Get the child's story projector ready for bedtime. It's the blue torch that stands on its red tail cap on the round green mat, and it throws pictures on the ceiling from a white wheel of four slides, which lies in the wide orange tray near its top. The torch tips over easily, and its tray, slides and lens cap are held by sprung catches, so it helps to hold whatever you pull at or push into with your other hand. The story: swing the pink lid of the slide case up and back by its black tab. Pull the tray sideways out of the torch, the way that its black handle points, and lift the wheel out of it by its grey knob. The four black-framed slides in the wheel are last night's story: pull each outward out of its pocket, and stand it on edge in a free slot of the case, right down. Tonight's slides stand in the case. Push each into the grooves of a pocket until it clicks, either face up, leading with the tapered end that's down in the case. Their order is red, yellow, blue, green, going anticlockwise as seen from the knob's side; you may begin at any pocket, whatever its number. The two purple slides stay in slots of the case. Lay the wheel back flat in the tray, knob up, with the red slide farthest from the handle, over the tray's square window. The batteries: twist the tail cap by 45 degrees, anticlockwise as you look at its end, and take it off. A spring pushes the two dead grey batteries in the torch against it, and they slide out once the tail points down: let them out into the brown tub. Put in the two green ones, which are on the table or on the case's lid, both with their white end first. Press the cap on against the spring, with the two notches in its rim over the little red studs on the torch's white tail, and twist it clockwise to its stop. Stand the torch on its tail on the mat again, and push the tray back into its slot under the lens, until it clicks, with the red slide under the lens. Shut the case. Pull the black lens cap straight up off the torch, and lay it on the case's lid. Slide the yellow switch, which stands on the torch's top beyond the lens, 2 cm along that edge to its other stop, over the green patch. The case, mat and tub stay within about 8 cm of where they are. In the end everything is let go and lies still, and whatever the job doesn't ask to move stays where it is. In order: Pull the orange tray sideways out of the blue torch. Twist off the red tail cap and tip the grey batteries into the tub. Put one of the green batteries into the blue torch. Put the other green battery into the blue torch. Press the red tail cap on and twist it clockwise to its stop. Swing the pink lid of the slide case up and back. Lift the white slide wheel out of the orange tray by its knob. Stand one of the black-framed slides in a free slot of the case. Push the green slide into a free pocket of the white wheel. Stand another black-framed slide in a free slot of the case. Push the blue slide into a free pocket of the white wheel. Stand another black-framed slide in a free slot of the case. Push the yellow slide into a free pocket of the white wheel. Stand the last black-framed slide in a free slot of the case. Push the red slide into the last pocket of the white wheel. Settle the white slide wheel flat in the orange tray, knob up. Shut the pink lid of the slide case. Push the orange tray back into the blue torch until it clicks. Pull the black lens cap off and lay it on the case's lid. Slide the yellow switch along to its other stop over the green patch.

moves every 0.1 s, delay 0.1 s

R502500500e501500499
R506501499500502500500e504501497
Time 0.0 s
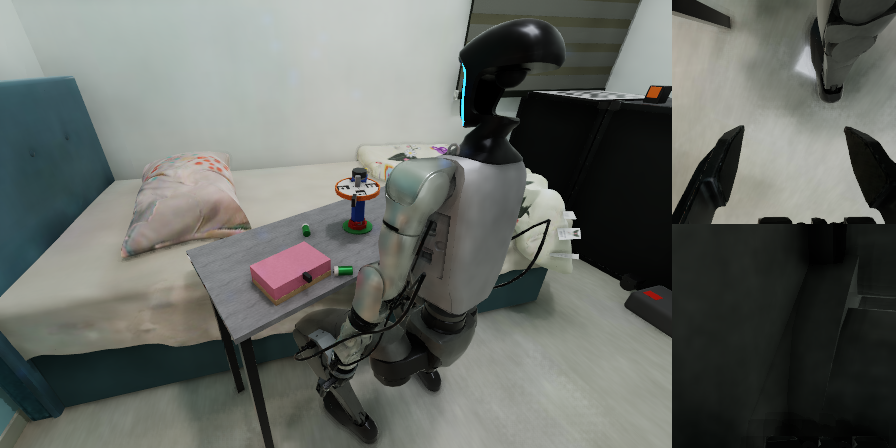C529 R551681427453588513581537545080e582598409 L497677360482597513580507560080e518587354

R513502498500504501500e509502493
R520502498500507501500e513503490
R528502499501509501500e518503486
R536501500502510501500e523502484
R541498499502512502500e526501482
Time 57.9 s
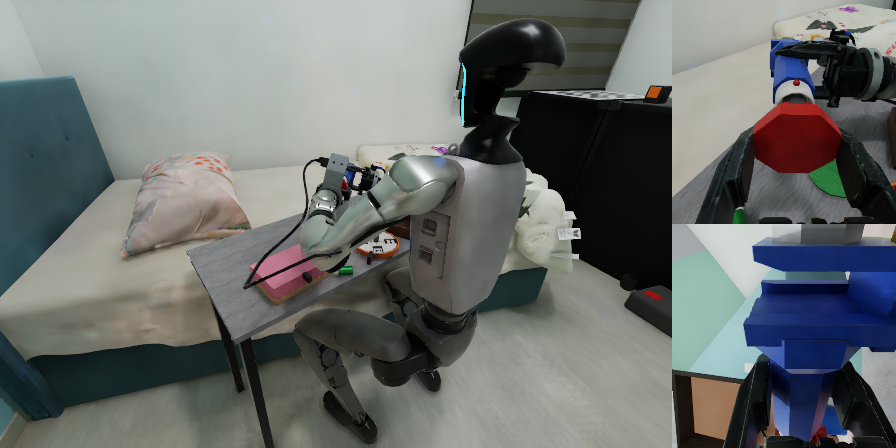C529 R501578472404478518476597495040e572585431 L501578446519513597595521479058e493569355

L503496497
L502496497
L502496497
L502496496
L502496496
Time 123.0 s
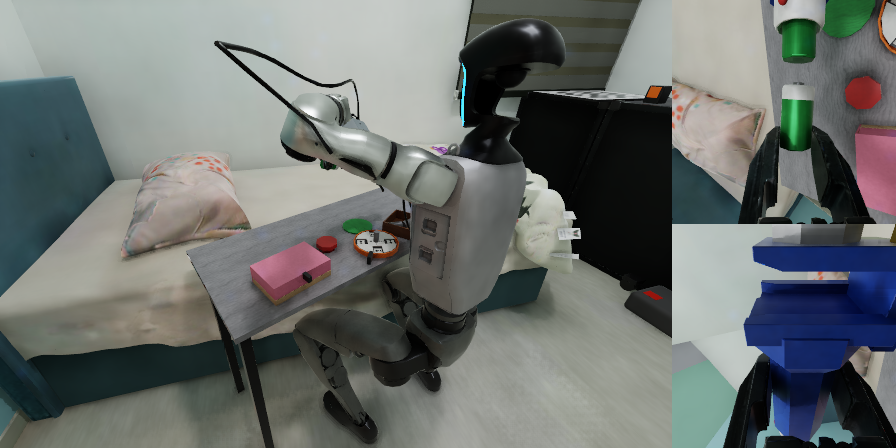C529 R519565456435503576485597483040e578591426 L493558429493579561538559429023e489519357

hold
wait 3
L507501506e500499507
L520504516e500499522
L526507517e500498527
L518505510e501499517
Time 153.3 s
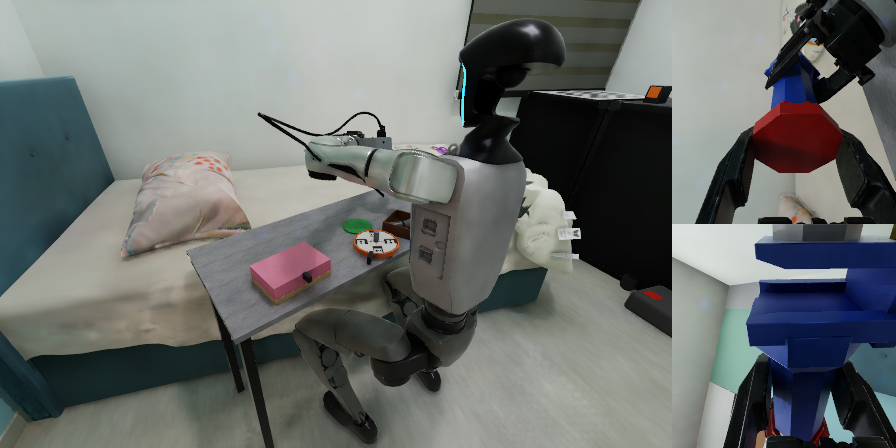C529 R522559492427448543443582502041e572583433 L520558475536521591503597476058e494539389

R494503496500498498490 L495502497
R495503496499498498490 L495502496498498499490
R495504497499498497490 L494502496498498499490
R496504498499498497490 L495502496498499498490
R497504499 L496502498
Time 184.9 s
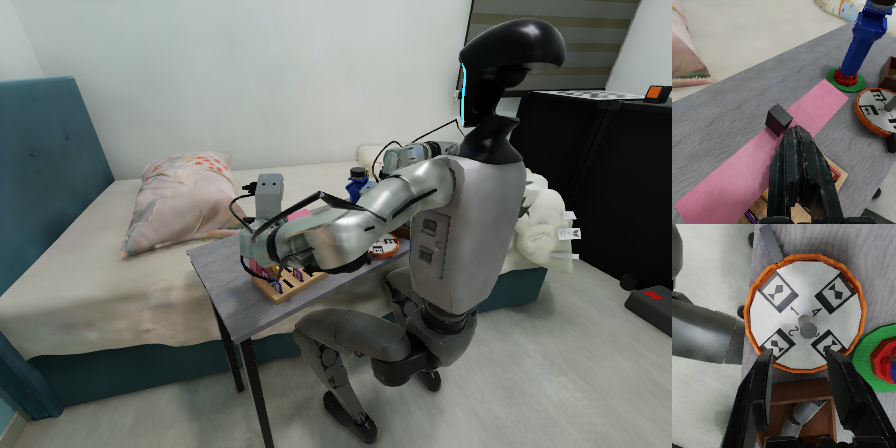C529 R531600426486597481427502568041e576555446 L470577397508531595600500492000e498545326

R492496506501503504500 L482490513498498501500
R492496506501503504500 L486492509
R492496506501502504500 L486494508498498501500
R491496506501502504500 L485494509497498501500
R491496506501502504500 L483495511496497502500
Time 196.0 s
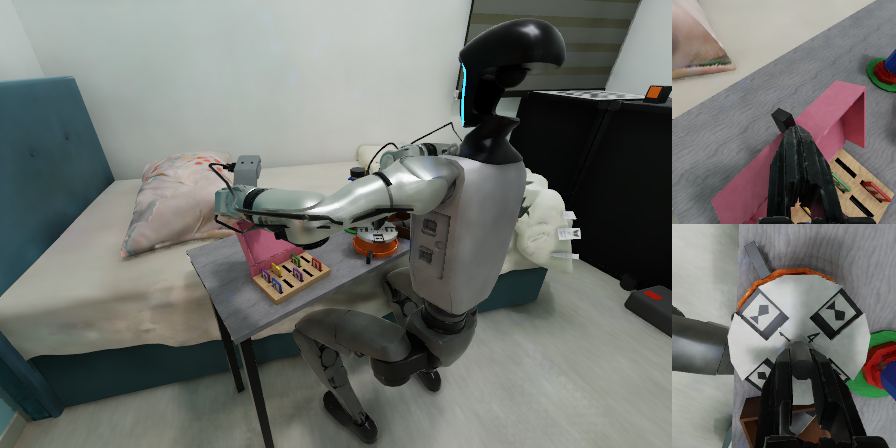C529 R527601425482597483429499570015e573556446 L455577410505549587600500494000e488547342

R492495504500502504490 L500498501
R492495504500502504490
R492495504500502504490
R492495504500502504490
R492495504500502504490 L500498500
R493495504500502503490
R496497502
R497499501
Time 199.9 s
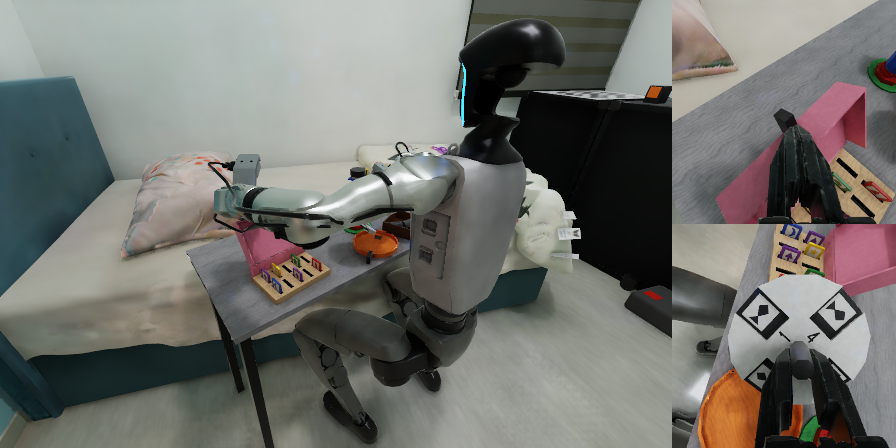C529 R514586416430558457432466565015e587571443 L453575409503549587600501496000e488546341

R494489495495500510490e506504498 L502484494
R496491495495500509490 L502487496
R495490494493501511490 L505487497502502502520
R494488493491502513490 L508487497502504505520
R493486495491503513490 L508487498503505506514
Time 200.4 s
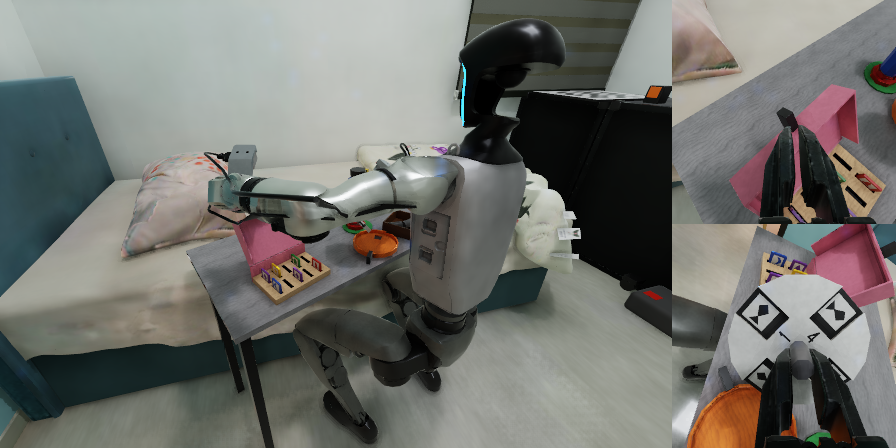C529 R511583414422543455439462569015e589574441 L454570406504549587600503494019e489542339

R494484495490503514490 L511489503505508509500
R494483496489503514490 L515494505506510511500
R495485496491502512490 L514497504505509511500
R496484496491503512490 L514498504506508511500
R497486496490503511490 L515499504506508511500
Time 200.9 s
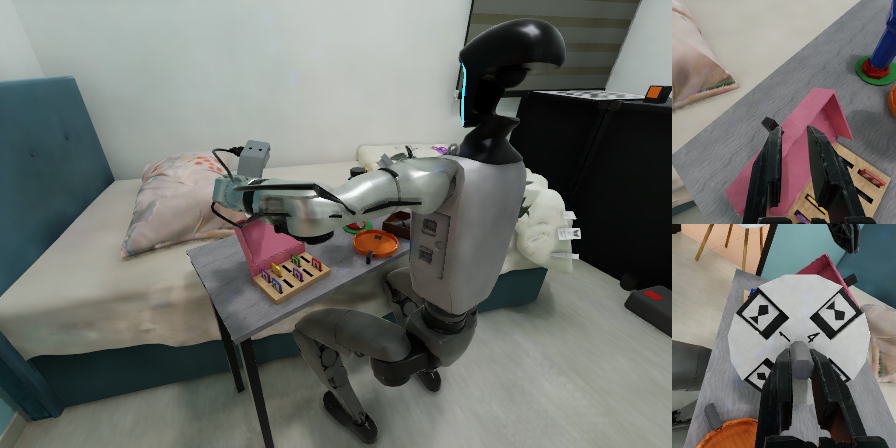C529 R509577414413523455450461577015e591580438 L459568407507544589597517484020e491542336

R497485496489503512490 L518500504507508511500
R497485496490502512490 L519502504508508510500
R498486497490503510490 L519502503509507508500
R499487497490503509490 L518503503509506507500
R500488496491502509490 L518503502508505507500
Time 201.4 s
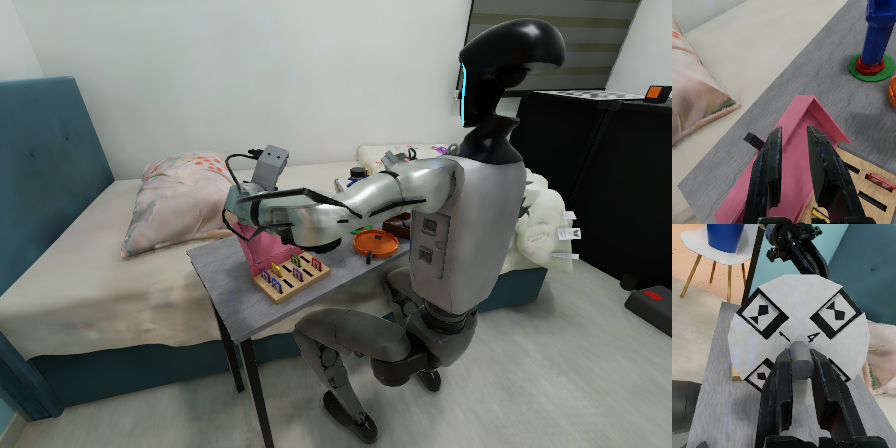C529 R507573414409505460461467586015e592585434 L466569407511536593592531477020e492544333

R501488495491501509490 L518503501508504506500
R500490496492501508490 L519503499508503505500
R500491497492502507490 L519503499509503504500
R501491497492502506490 L519503499509503503500
R501491496492501506490 L519503499509503503500
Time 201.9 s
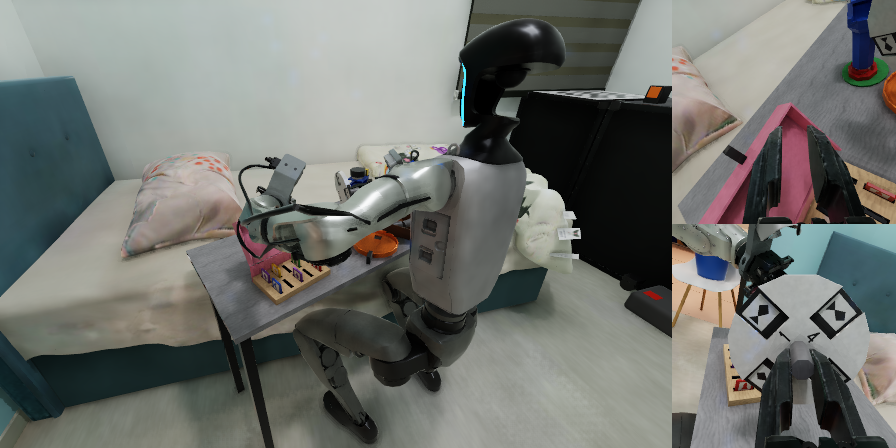C529 R507569414407491464467473590015e592588430 L473571407513526596589541477020e495547330

R501492495494500505490 L514502499506502502500
R502492495494500505490 L514502498506501501500
R502493497493501505490 L515502497507500500500
R502492496492500506490 L518504496508500499500
R502491495491500507490 L519503496508500499500
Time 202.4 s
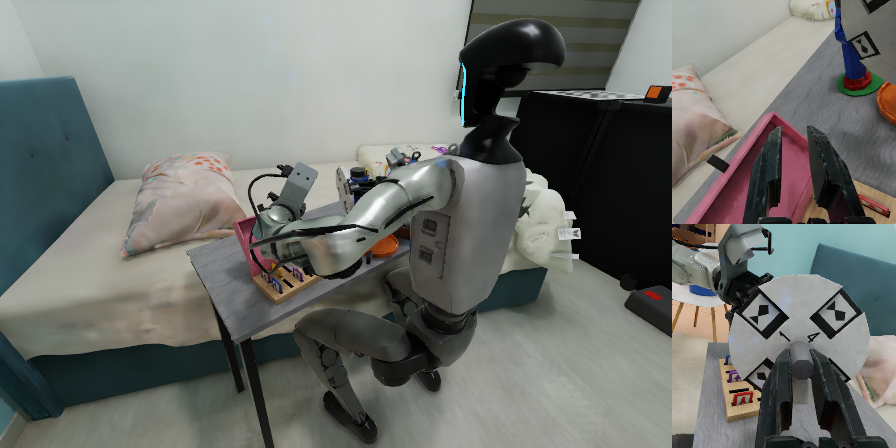C529 R507567414407483468472478593015e592590428 L479572406512517598588544481020e497550327

R502492496491501506490 L519503496508500499500
R502493496493500505490e501502496 L518502496507500500500
R502492496493500505490e501502497 L518502496507500499500
R502493494492500505490 L518502495507500498500
R503493495491500505490 L519501494508499496500
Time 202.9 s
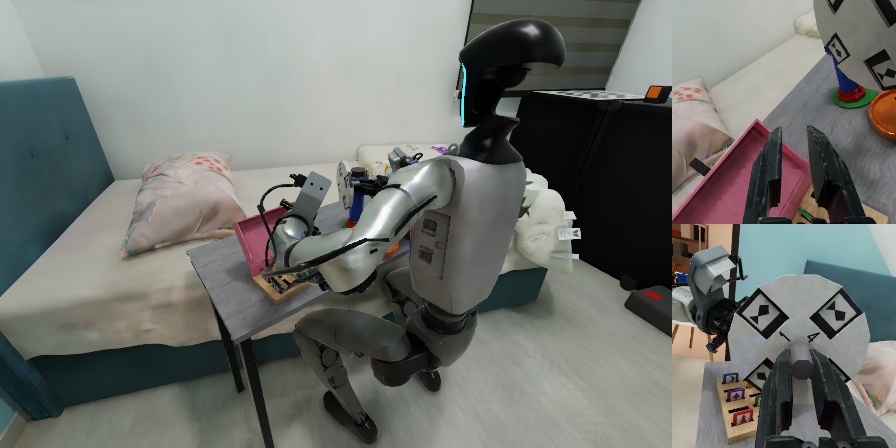C529 R507564415407474473477485596015e592591425 L485573404511506599588545487020e501554324

R503493495491500506490 L520502494508499496500
R503492495491500506490 L521502494508499496500
R502493495492500505490 L518503495506499497500
R503493495493499504490 L518502495505499496500
R503493494492499505490 L519501495505499495500
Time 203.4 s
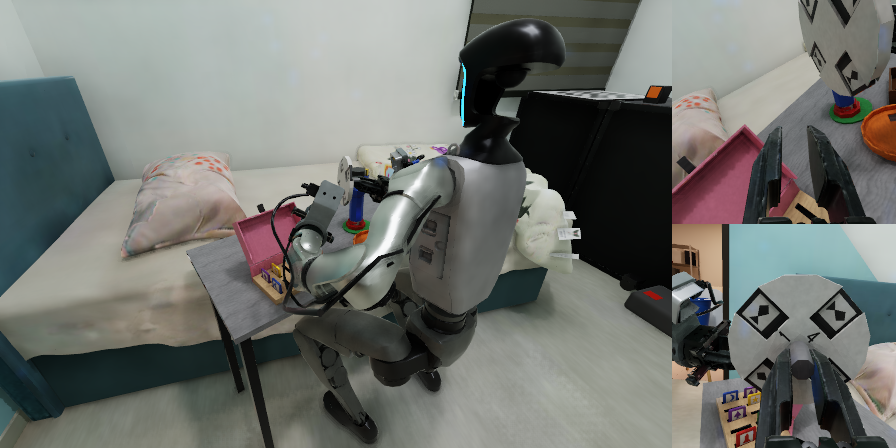C529 R507562415408466479480493598015e592593422 L491573401507496600590543495020e507558321

R503493494491499505490 L520501495506499495500
R503493494492500505490 L519500495506499495500
R503495495493499504490 L517500496505499495500
R503494494493499504490 L516501496505499495500
R503494494494499504490 L515501497504500496500
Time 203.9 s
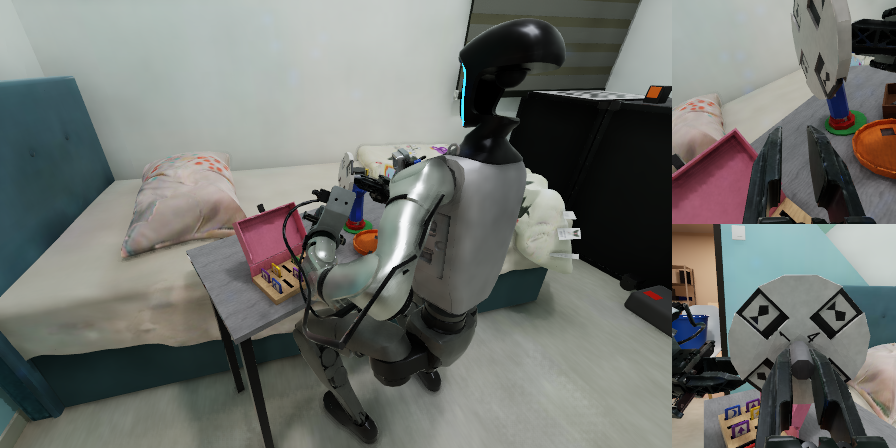C529 R507560416410459484483501598015e591595420 L496572400503487599592539502020e511560319

R503495494494499504490 L515500497504500496500
R503495493494498504490 L514500497503500495500
R503495493494498504490 L514499497504500495500
R502496494495498503490 L513500498503500496500
R503496494495499503490 L512500498503500496500
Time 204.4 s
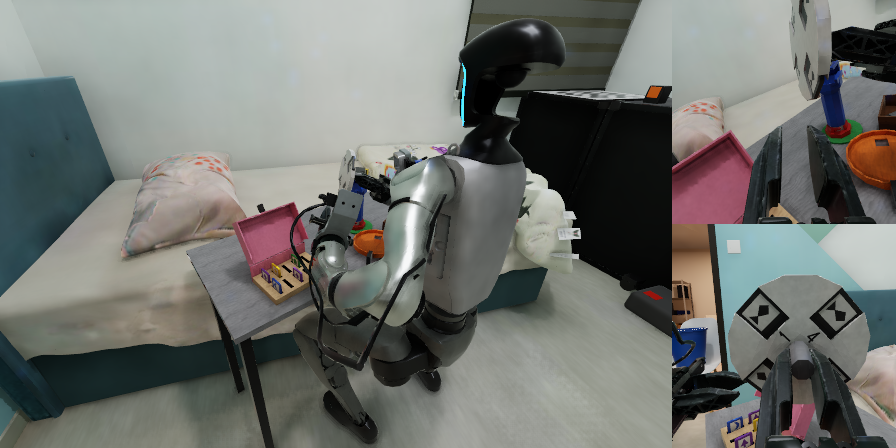C529 R508559416411455488484506599015e591596418 L499572399501482598593536505020e514562319

R503496494495498503490 L512500498503500496500
R503496493495498503490 L511499498503500496500
R502496493496498503490 L511500499502500496500
R502497493496498502490 L511500499502500496500
R502497493497498502490 L510500499502500496500
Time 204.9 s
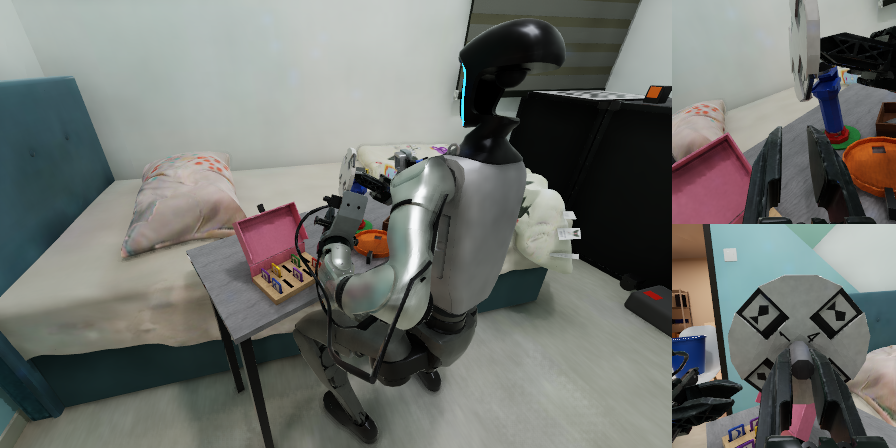C529 R508558417412453491485509598015e590596416 L501571398499479598594534508020e516563318

R502497493497498502490 L510500499502501496500
R502497492496498503490 L510500499502501497500
R503497492496498503490 L510500499502501497500
R502497493497498502490 L509500499501500496500
R502497493497498502490 L509500499501500496500
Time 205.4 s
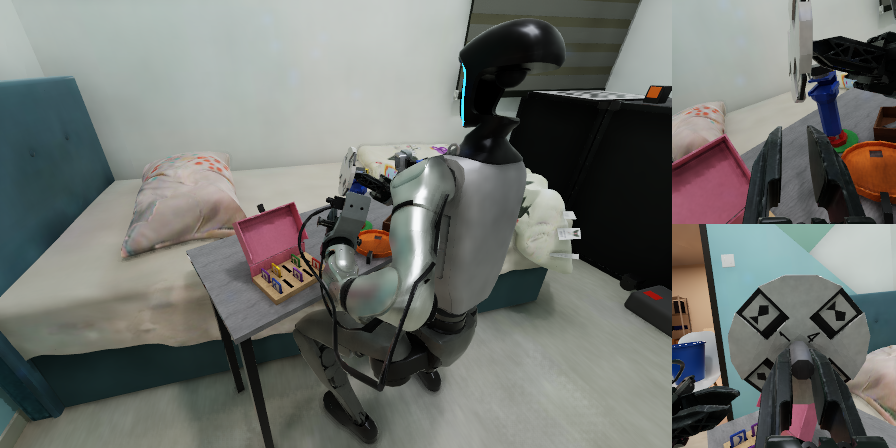C529 R508558417413452493486512598015e590597415 L502571398499478597594533509020e518564318

R502497493497498502490 L509500499502500496500
R502496493497497502490 L509501499502500496500
R502497492497497502490 L510501499502500496500
R503496492497498503490 L510501499501500496500
R503496492497498503490 L509500499501501497500
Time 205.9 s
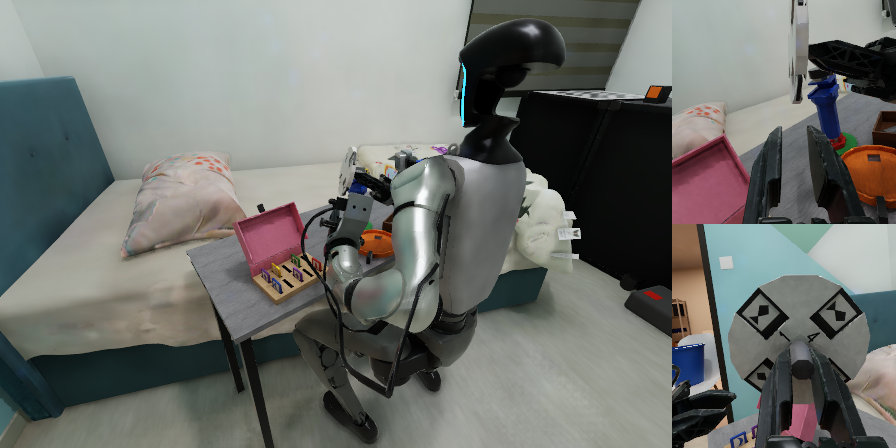C529 R508557417413451494486514598015e590597415 L503570397497476597594531511020e519564318

R502497493498498502490 L508500499501501497500
R502498493498497501490 L507500500501501497500
R502498492498497501490 L507501500501501497500
R502498492499497501490 L507501500501501497500
R502498492499498501490 L507501500
R502498493499498501490 L506501500
R502498493499498502490 L506501500
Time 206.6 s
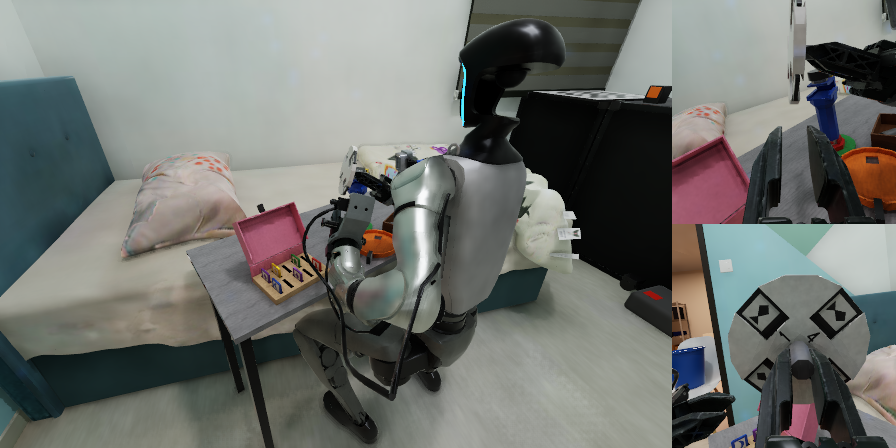C529 R508557417413450495486514598015e590597414 L503570397497475597595530511020e520564318

R502498492499497502490 L506501500
R502498492499497501490 L507502500
R501498492498497501490 L507502500
R501498492499497501490 L506502500
R502497493499498501490 L506502500
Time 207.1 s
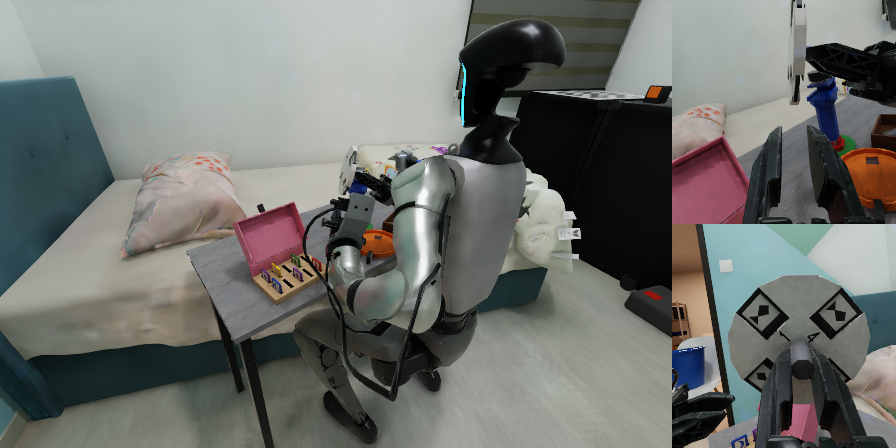C529 R508557417413450495486514598015e590597414 L503570397497475597595530511020e520564318

R502498492499498501490 L506501500
R502498492499498501490 L507501500
R502498492499497501490 L507501500
R502498492498497502490 L507501500
R502498492499497502490 L506501500
R502498492499497501490 L506501500
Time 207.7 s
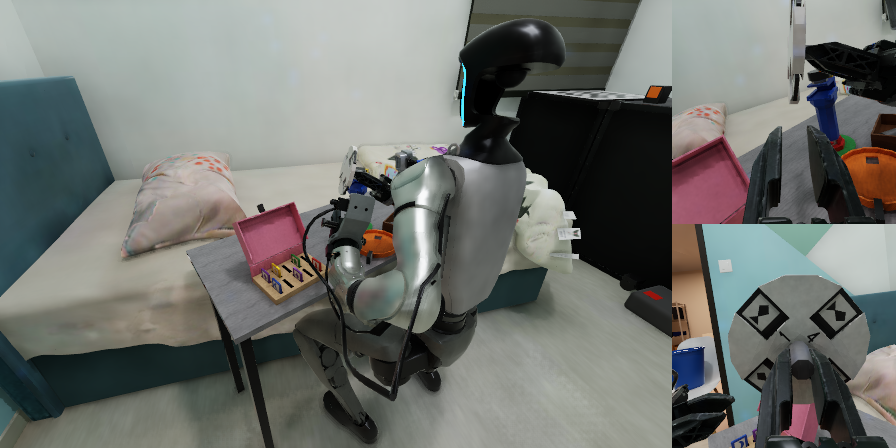C529 R508557417414450495486514598015e590597414 L504570397497475597595530511020e520564318

R502498492 L505501500
R502498492499497501490 L505501500
R502497493498498502490 L505501500
R502498493499498502490 L505501500
R502498493499498501490 L505500500
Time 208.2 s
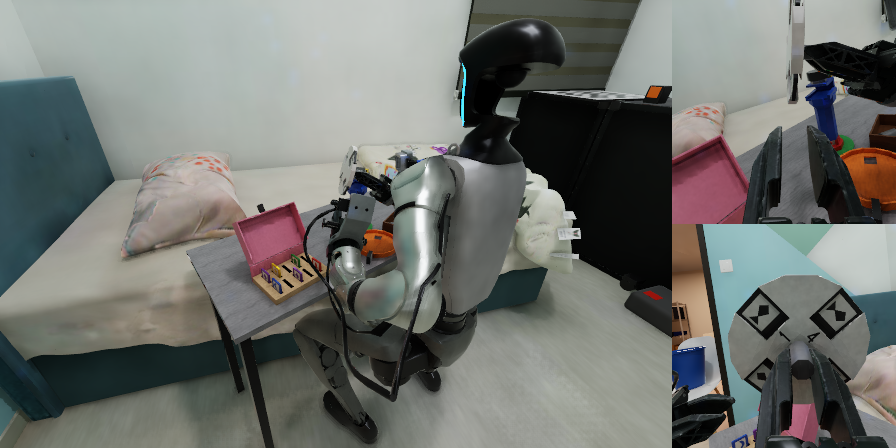C529 R508557417414450495486514598015e590597414 L504570397497475597595530511020e520564318

R501499493 L504500500
R501498492499497501490 L503500500
R502498492499497501490 L503500500
R502498492499497501490 L503501500
R502498492499497501490 L503497505
R502498492499497501490 L502494510
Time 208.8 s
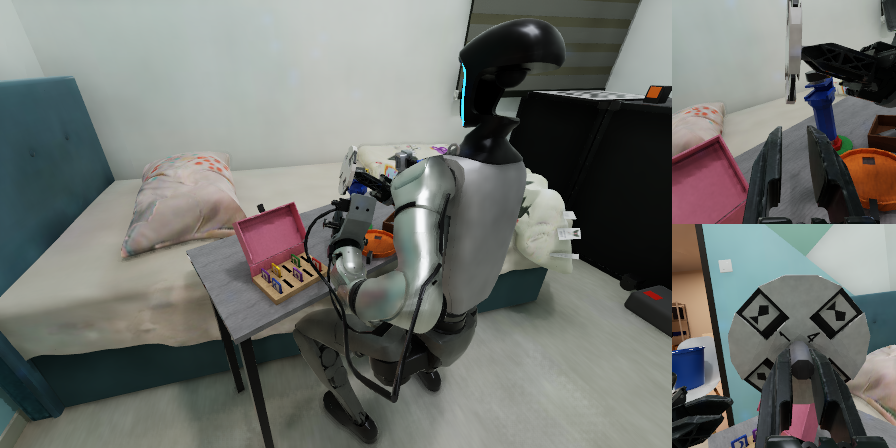C529 R508557417413450495486514598015e590597414 L504570397497475597595529511020e520564318

R502498492499497502490 L502493511500501499500
R502498494 L502493512500502499500
R501499496 L501492513
R500500498 L501492511501501499500
R500500498 L500494508
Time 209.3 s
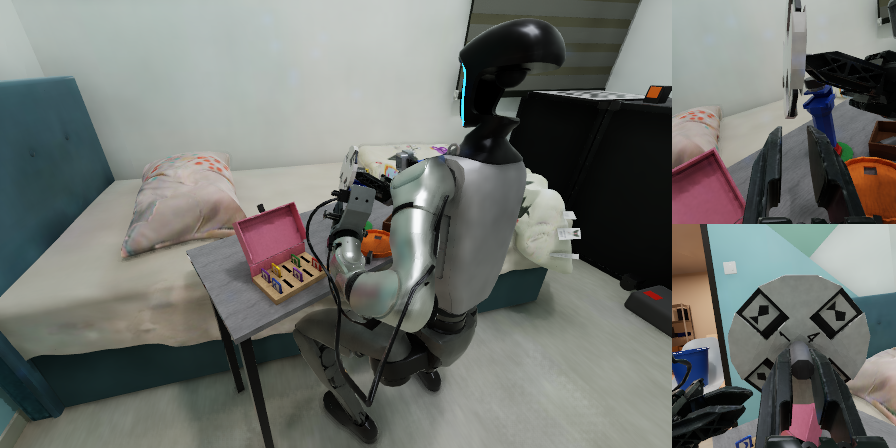C529 R509557416414449493484514598015e590597414 L505567402499475597595529509020e518565319

R500500498 L500496507
R501499498 L500496507
R501499498 L501496506
R501499498 L501497506501501498500
R501499498 L501497505
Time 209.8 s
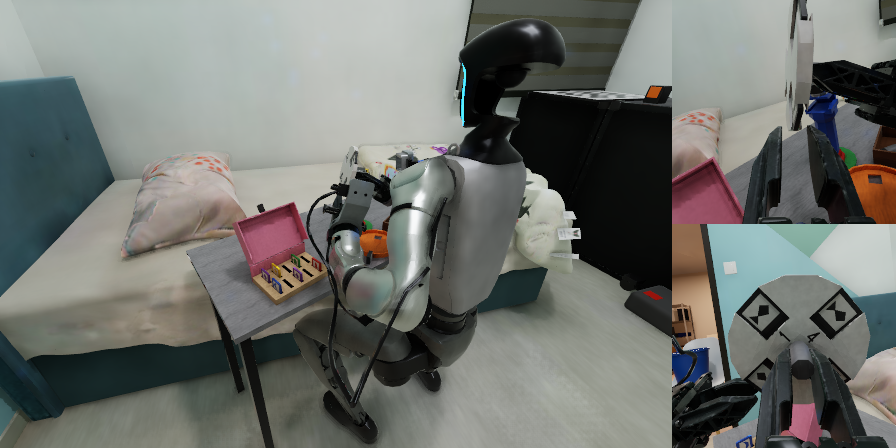C529 R509557416414449493484514598015e590597414 L504566405499474597595529509020e516566320

R501499498 L501498504
R500499498 L501499504
L502498504
L502498504
L502498504
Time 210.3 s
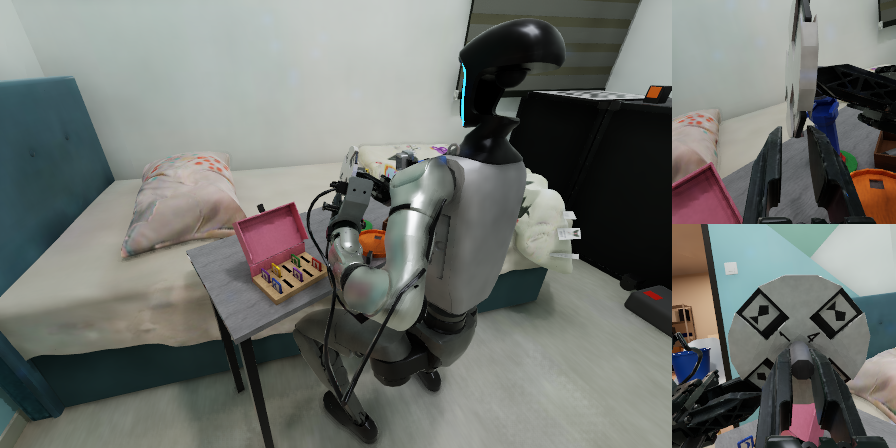C529 R509557415414449493484514598015e590597414 L504565406499474597595529509020e515567321

L502498504
L502498504
L502498503
L502498503
L502498503
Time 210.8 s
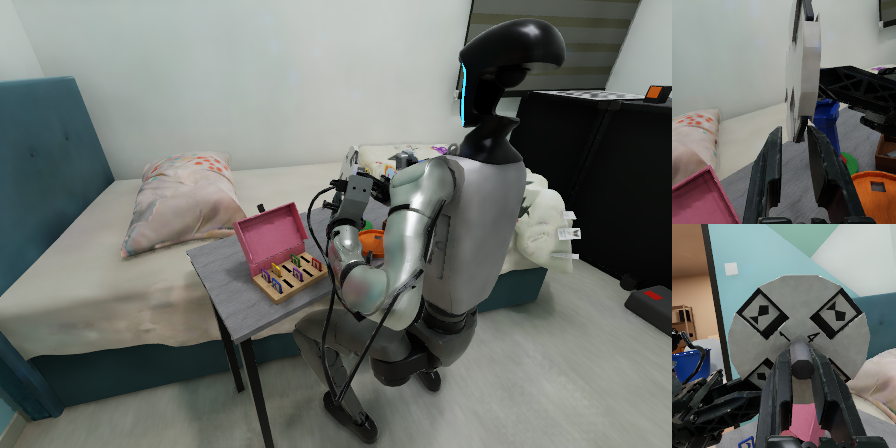C529 R509557415414449493484515598015e590597414 L504565408499474597595529509020e515567322

L502498504
L502498504
L502498504
L502498503
L502498503
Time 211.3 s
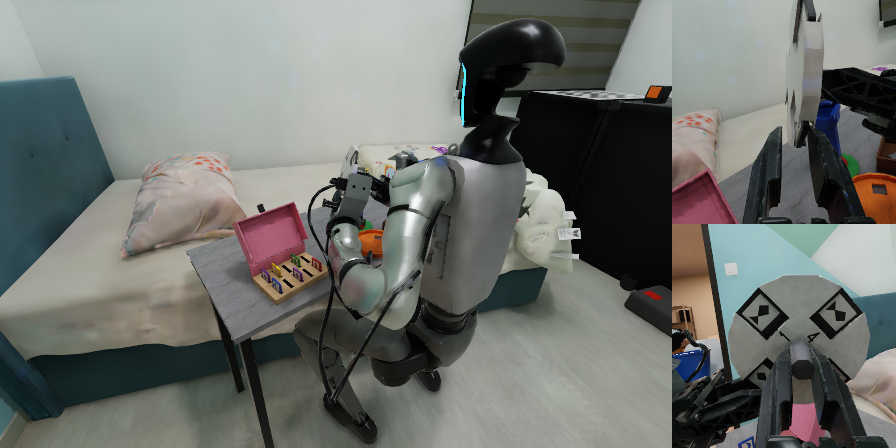C529 R509557415414449493484515598015e590597414 L504565409499474597595529509020e514568322

L502498502
L502498501
L502499501
L502499501
L502499501
L502499500
L502499500
L502499500
L502499501
L502499500
L502499500
L502499500
L501499501
L502499500
L502499498
L502498498500499500500
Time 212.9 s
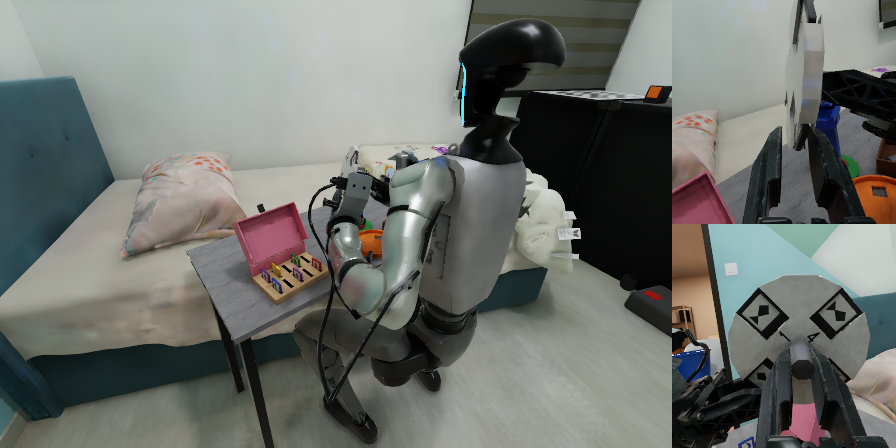C529 R509557415414449493484515598015e590597414 L504564409499474597596528509020e514568322

L502497497
L502497498
L501499498
L501498497500499501500
L502498497
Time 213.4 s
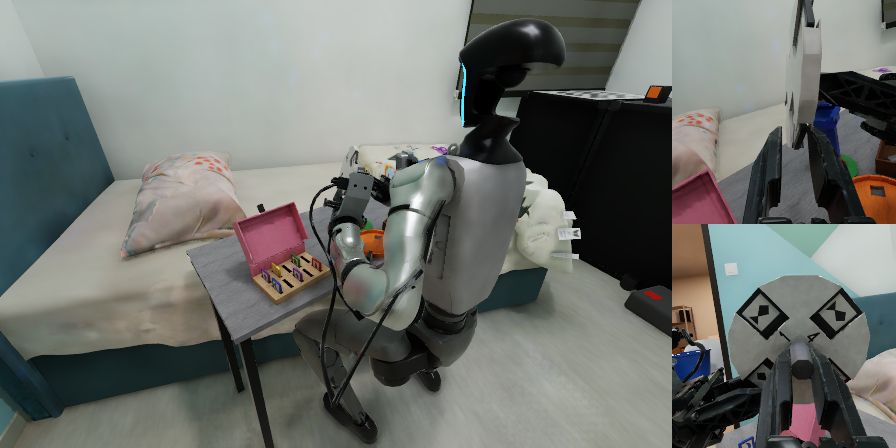C529 R509557415414449493484515598015e590597414 L505564408497474597596528510020e515567321

L502497497
L502498499
L501498499
L501498500
L501498500
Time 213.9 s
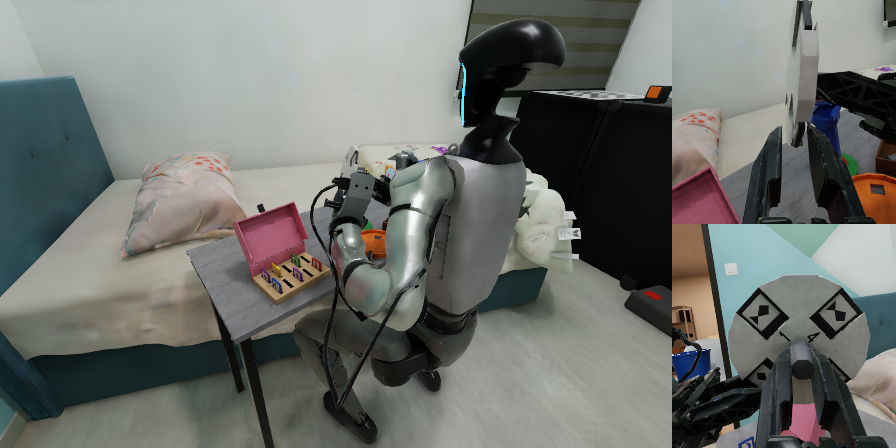C529 R509557415414449493484515598015e590597414 L505564407497474597595528511020e516567321

hold
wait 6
L501500499
L501500498500499500500
L502499498
L501499498
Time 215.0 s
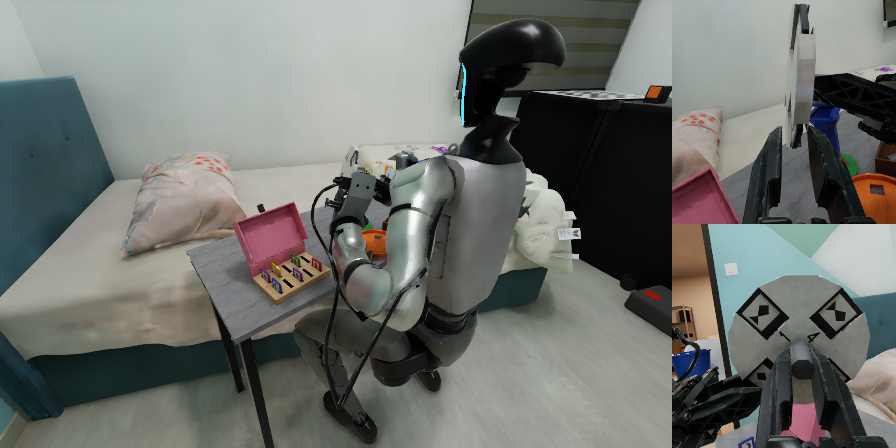C529 R509557415414449493484515598015e590597414 L505563407497474597595529511020e516566320

L501499499
hold
hold
hold
L499500500501499500480
L499500500501500500480
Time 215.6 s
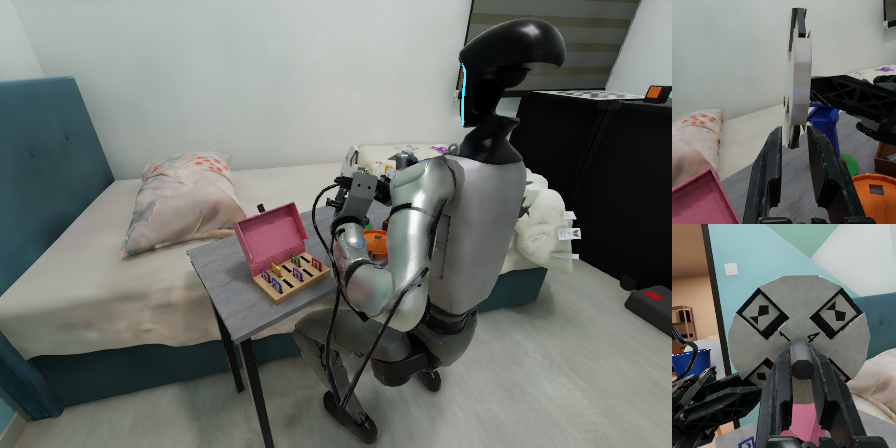C529 R509557415414449493484515598015e590597414 L506563407496474596595529511008e516566320

L500500500500500500493
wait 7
L500501499
L500502498
L500502497
L499503497
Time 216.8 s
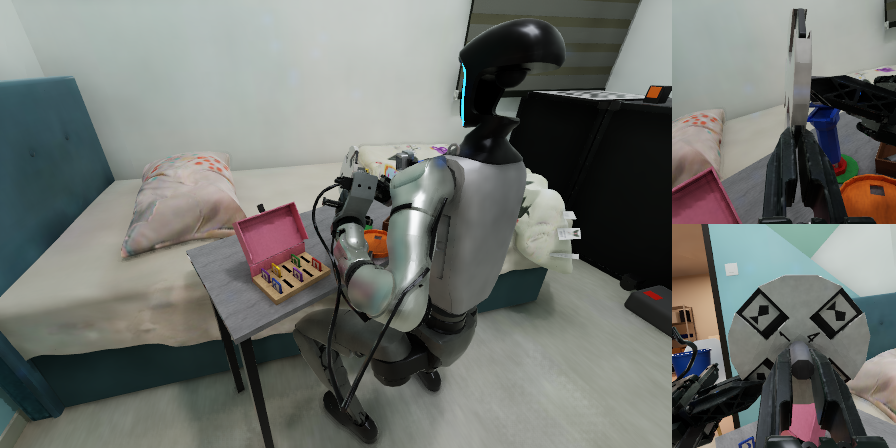C529 R509557415414449493483515597015e590597414 L506563406496473596595529512004e517566320

L499503497
L499504497
L499503497
L499503497
L498503497
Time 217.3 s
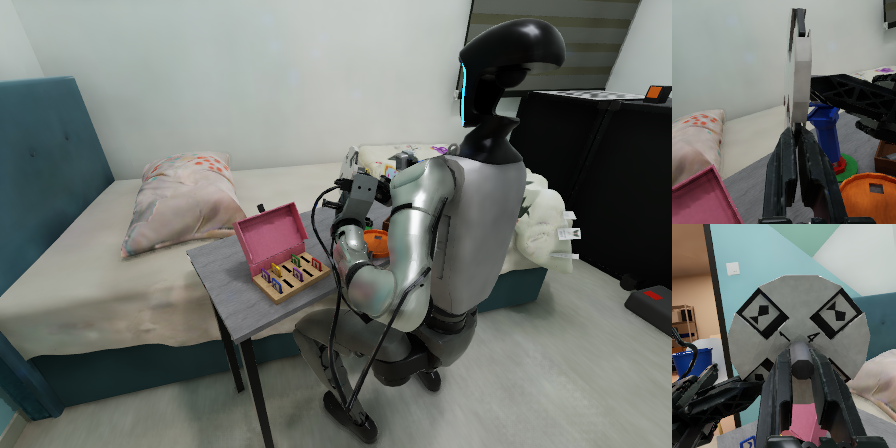C529 R509557415414449492483515597015e590597414 L506564406497473596595529511004e517566320

L499504497
L499503497
L499503497
L499503497
L499503497
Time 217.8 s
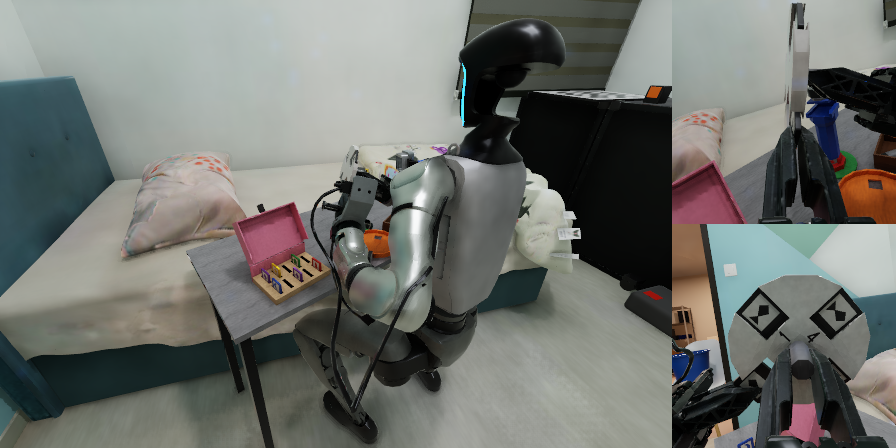C529 R509556415414449494484515598015e590597414 L505565405497474596595529511004e518566319

L499502498
L499502499
L499502499
hold
hold
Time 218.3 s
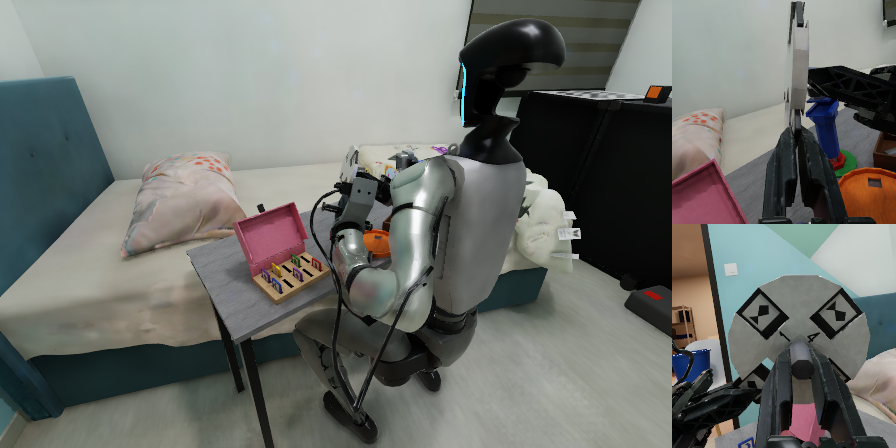C529 R509557415414449493484515598015e590597414 L505565404497474596595529511004e518566319

hold
hold
hold
hold
L500504495
L499507490
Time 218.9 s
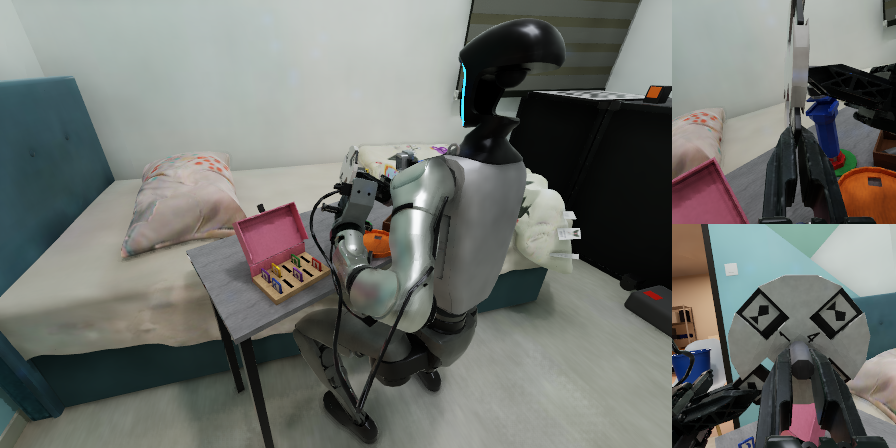C529 R509557415414449493484515598015e590597414 L505565404497474596595529511004e518566319

L499509487
L499507490
L499507490500501501497
L498508489499501502497
L497508489499501503497
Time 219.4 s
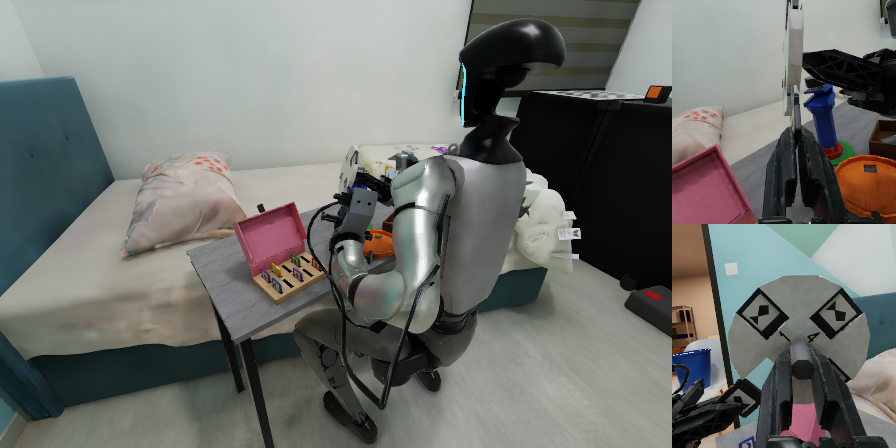C529 R509557415414449493483515598015e590597414 L505569399498475597595530510004e519564318

L494507492496503508497
L491507495493506513497
L489507498491507517498
L488506499491507518498
L488505499491508519497
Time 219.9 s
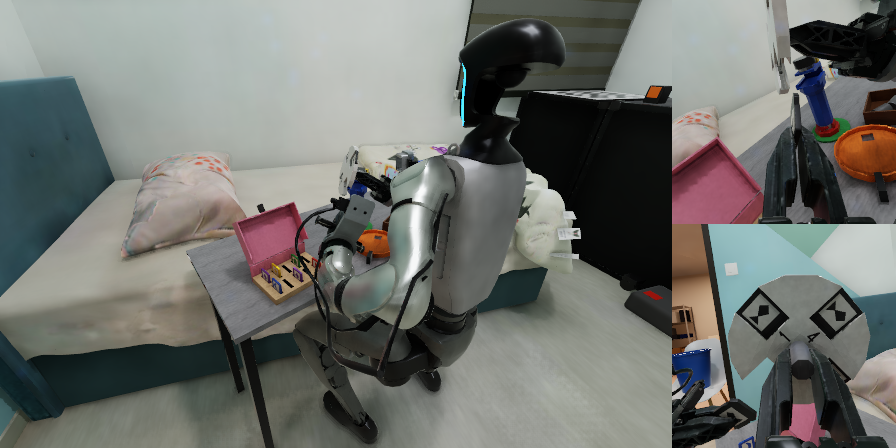C529 R509557415414449493484515598015e590597414 L503573396510486598588547497004e515561318

L488506500490509520498
L487506500490508520498
L487506500490508520497
L487506500490508521498
L487505500490508521497
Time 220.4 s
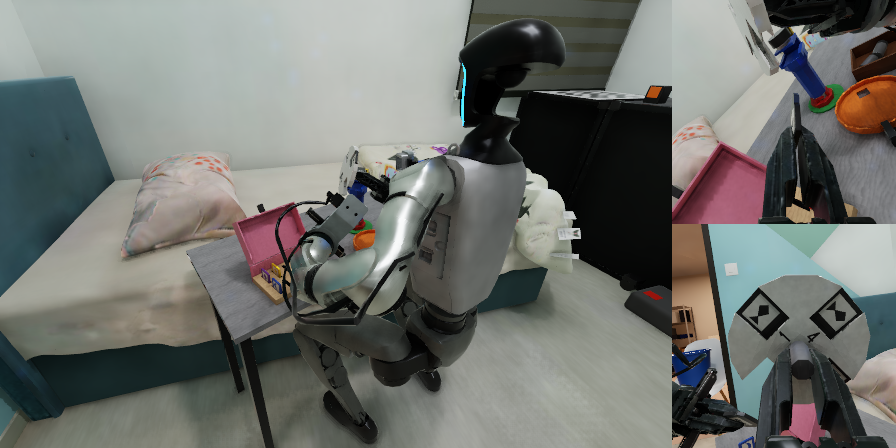C529 R509557415414449493484515598015e590597414 L499577396526507596570568476004e507557320

L487505500490508521498
L486505500491508520497
L486505500491508520498
L485505500491508520497
L485505500490508521497
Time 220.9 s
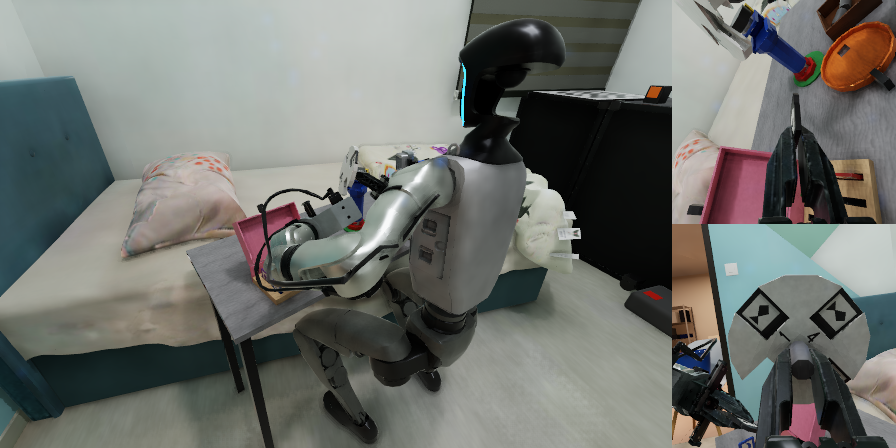C529 R509557415414449493484515598015e590597414 L495581395535531589544578456004e502553323

L485504501490508521498
L485504500490508521498
L484504501491508521498
L483504501491508521497
L484503501491508521497
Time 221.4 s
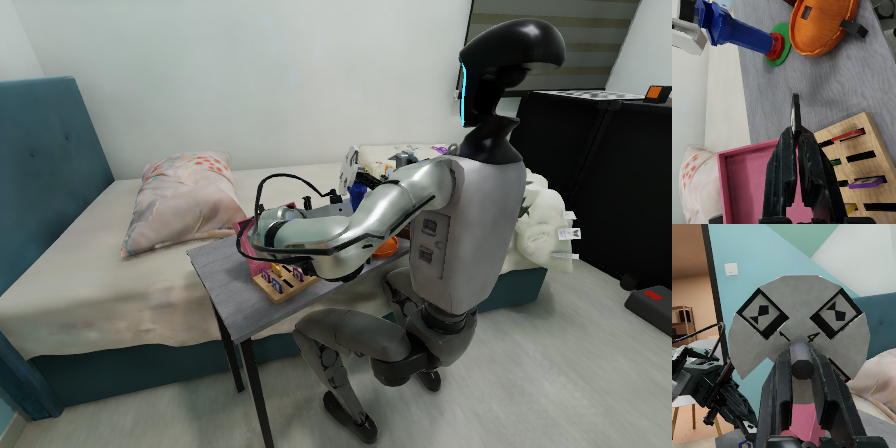C529 R509557415414449493484515598015e590597414 L491585395535554577512578439004e497549327

L484503500491508521497
L484503501491508521498
L484502502491508521498
L485503501491508521498
L485504500490508521497
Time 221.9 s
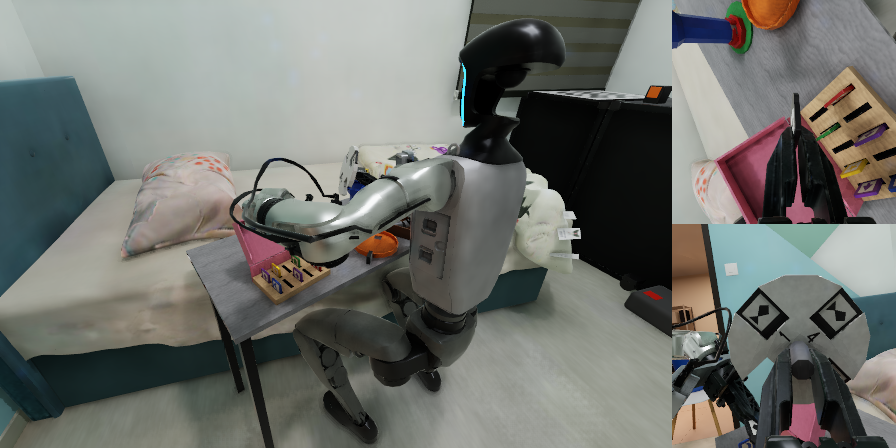C529 R509557415414449493484515598015e590597414 L485588394526574562482567428004e494546331

L485504501490508521498
L485503501490508521498
L485503501491508520498
L488500501494505514498
L489500501495505513498
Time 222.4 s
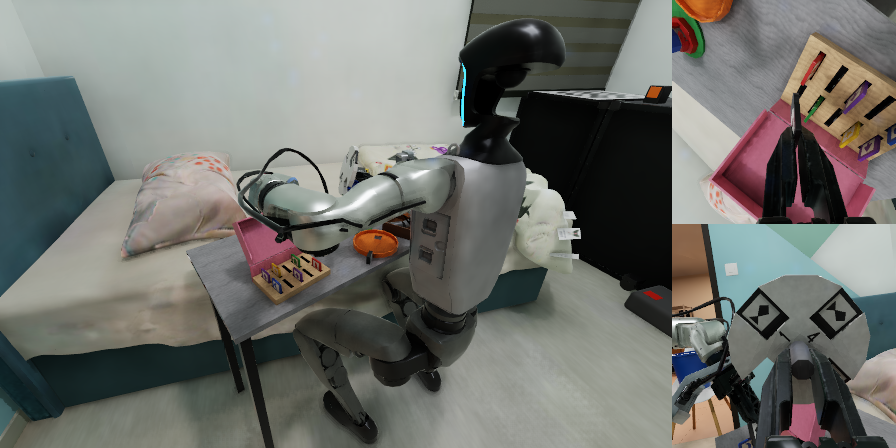C529 R509557415414449493484515598015e590597414 L481590393512587547456547424004e492544334

L489500501495505514498
L488499503495505514498
L488499503495504513498
L489499502495504512498
L490499502496504512498
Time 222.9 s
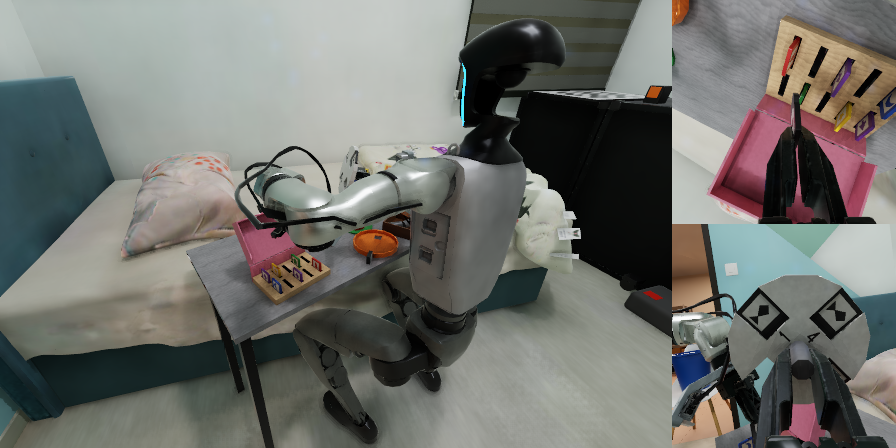C529 R509557415414449493484515598015e590597414 L478592392501593538443532424004e490544336

L490498502497503511498
L491497503497503510498
L491497504498503509498
L492497504498503509498
L492498503498502508498
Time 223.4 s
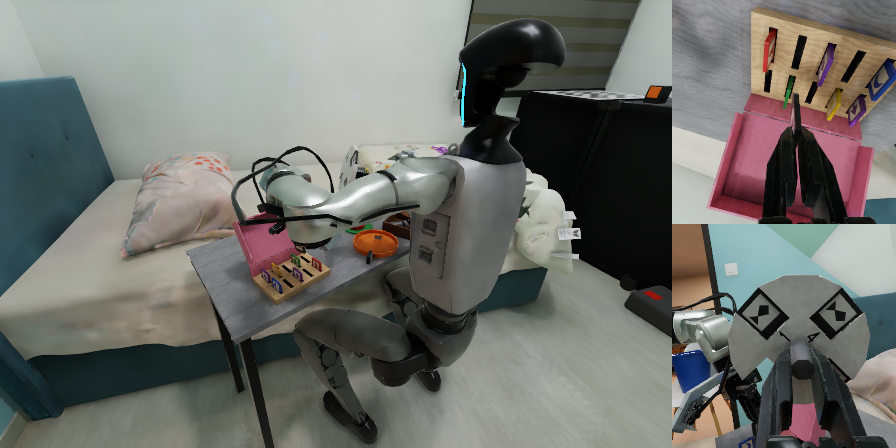C529 R509557415414449493484515598015e590597414 L476593392491595531435518426004e490544338

L493497504499502507498
L493496504500501506498
L494496504500501506498
L494495505500501506498
L493495505500502506498
